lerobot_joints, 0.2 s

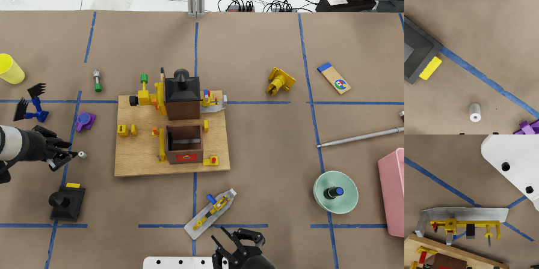R joints -13 -79 118 -53 43 222, 174 -67 136, 55 47 -69, -66 75 -1, 27. L joints -37 -90 -107 -135 -110 163, 404 356 79, 20 -27 -94, 81 59 0, 34. Camera 187 -18 796, 35 -1 -94, 0 -100 1
{"right_j1.pos": -13.4, "right_j2.pos": -79.4, "right_j3.pos": 118.0, "right_j4.pos": -52.6, "right_j5.pos": 43.4, "right_j6.pos": 221.8, "right_grip.pos": 31, "left_j1.pos": -36.6, "left_j2.pos": -89.7, "left_j3.pos": -106.5, "left_j4.pos": -135.4, "left_j5.pos": -109.5, "left_j6.pos": 162.8, "left_grip.pos": 39}

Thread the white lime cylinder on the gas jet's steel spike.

{"right_j1.pos": -13.4, "right_j2.pos": -79.4, "right_j3.pos": 118.0, "right_j4.pos": -52.6, "right_j5.pos": 43.4, "right_j6.pos": 221.8, "right_grip.pos": 31, "left_j1.pos": -34.3, "left_j2.pos": -91.8, "left_j3.pos": -100.1, "left_j4.pos": -140.4, "left_j5.pos": -107.7, "left_j6.pos": 161.5, "left_grip.pos": 39}
